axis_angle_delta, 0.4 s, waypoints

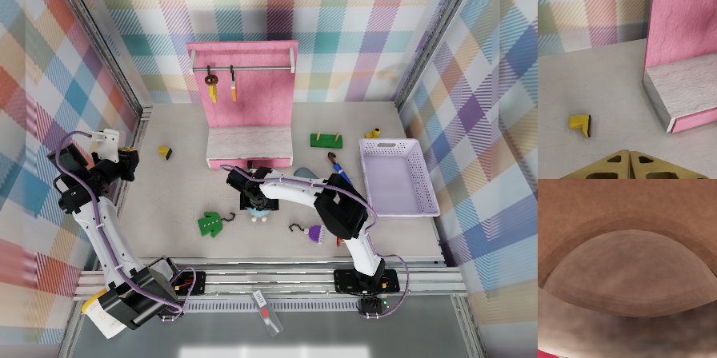R 255 34 41, 21 1 -98, 0 -100 -1, 76. L 299 375 313, 87 -24 -42, -26 -96 1, 0. Camera -161 1 954, 50 0 -87, -1 -100 -1

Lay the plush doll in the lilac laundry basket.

right position: 0.0 -0.9 12.0; rotation: -0.63 0.72 0.29 0.3; gripper: 3.5
left position: 0.0 0.0 0.0; rotation: -0.41 0.66 -0.63 0.1
